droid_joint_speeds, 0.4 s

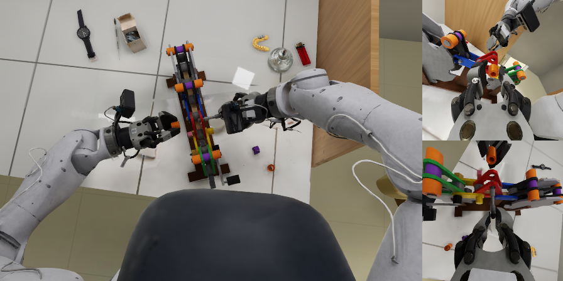R joints 28 -78 -66 -80 -28 -25 -37, 431 9 192, -10 78 -62, 91 32 26, 10. L joints 77 -41 -56 -90 24 -51 1, 382 133 203, 36 -93 1, -81 -31 50, 23. Camera 177 14 1030, 21 2 -98, 11 -99 0

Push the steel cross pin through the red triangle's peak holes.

[0.27, -0.08, 0.00, -0.26, 0.18, 0.02, 0.41, 1.00, 0.00, 0.00, 0.00, 0.00, 0.00, 0.00, 0.00, 1.00]
